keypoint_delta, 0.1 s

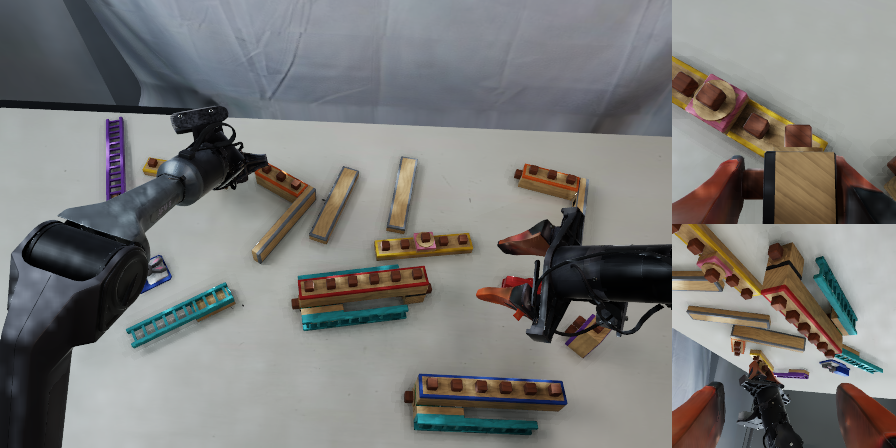R 204 569 308, -63 68 38, -41 13 -90, 56. L -206 703 574, -23 80 55, 95 7 30, 42. Camera 758, 0 83 55, 100 0 0

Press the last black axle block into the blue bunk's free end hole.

R507490527515475530486475536 L533485504492480511572482549
